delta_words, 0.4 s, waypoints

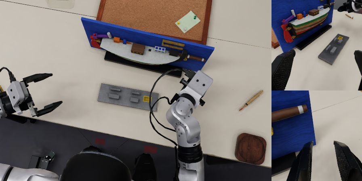R 201 838 268, 50 44 74, 81 4 -58, 30. L -230 777 216, 89 20 41, 42 2 -91, 81. Camera 940, 0 96 26, 100 0 0

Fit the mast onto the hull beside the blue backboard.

R right 112 down 42 near 29 tipnear 10 cw 11 tipleft 7 close 1 L left 3 down 4 near 3 tipnear 1 open 1
